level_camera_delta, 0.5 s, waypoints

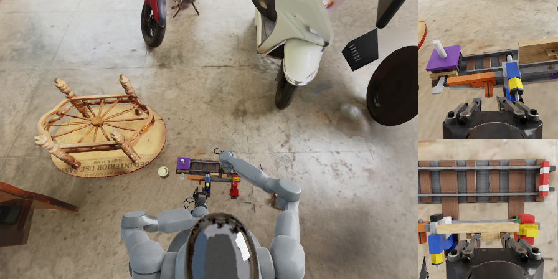R 89 1382 454, -1 100 0, 100 1 -6, 34. L -75 1426 393, -6 69 72, 99 16 -6, 26. Camera 1541, -1 88 47, 100 1 0

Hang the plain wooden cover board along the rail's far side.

R507511501501501499466 L500500500500500500499
